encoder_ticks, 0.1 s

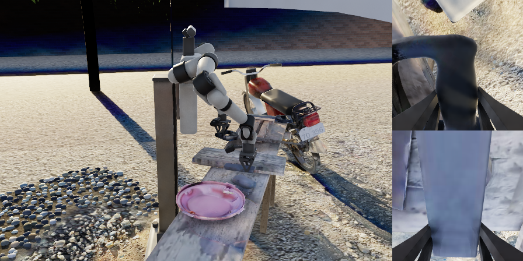R joints -24 84 -56 -115 -63 -31 -39, 318 -312 87, 2 1 -100, 33 94 1, 46. L joints -28 84 -82 -123 -45 13 -41, 228 261 53, -3 -1 -100, -81 58 2, 37. Torso joints 709. Base. Camera 73 -1857 845, 0 94 -34, 100 0 0
1776,3005,1412,740,1326,1699,1600,46,1734,3001,1112,644,1532,2190,1584,37,709,0,0,2048

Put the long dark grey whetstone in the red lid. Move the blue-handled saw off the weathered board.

1784,3032,1406,745,1313,1698,1636,25,1732,3009,1116,640,1551,2198,1586,0,709,0,0,2048
